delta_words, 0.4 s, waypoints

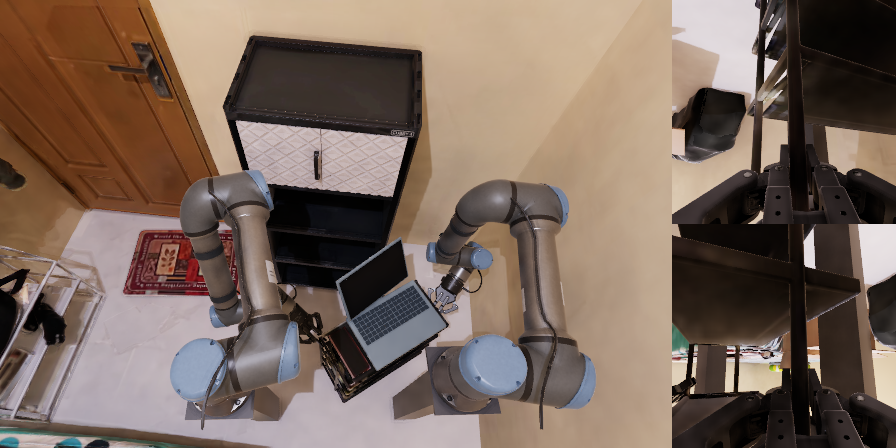R 392 1403 428, -55 42 -72, 79 0 -61, 15. L -28 1386 326, 67 57 -47, 58 0 82, 15. Camera 1870, 2 86 51, 100 -2 0

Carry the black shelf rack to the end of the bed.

R up 34 tipaway 0 close 15 L up 33 away 1 tipaway 0 close 15
